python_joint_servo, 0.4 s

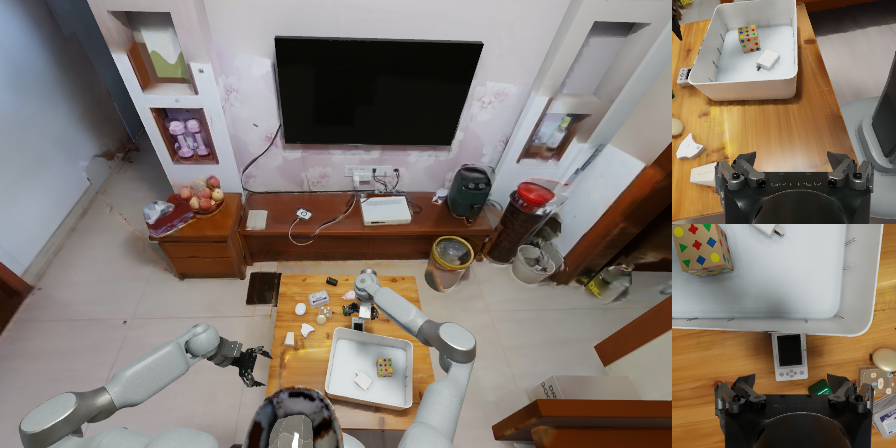R joints 7 63 -64 68 -31 38 -63, 582 -159 108, 10 2 -100, 12 99 3, 87. L joints 24 -10 38 -115 -25 12 53, 325 174 189, 1 -58 -81, -99 11 -9, 87. Camera -66 -45 1394, 68 0 -74, 3 -100 2
right.servo_j([0.122, 1.093, -1.114, 1.191, -0.544, 0.668, -1.104])
right.gripper.move(0.087)
left.servo_j([0.413, -0.177, 0.664, -2.009, -0.437, 0.216, 0.923])
left.gripper.move(0.087)

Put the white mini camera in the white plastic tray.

right.servo_j([0.145, 1.116, -1.201, 1.178, -0.586, 0.671, -1.025])
